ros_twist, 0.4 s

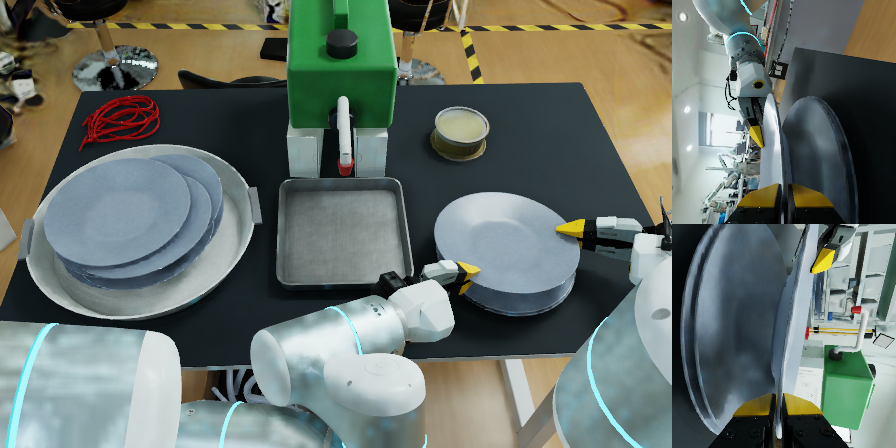R 666 -384 66, 37 88 -29, 8 28 96, 3. L 573 -206 76, 46 -85 -26, -25 16 -95, 4. Camera 57 38 845, 63 -2 -78, -2 -100 1

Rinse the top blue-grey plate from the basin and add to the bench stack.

right_twist: {linear: {x: -0.002, y: -0.015, z: -0.005}, angular: {x: 0.00, y: 0.00, z: 0.00}}
right_gripper: {position: 0.000}
left_twist: {linear: {x: -0.004, y: -0.017, z: -0.002}, angular: {x: 0.00, y: 0.00, z: 0.00}}
left_gripper: {position: 0.000}
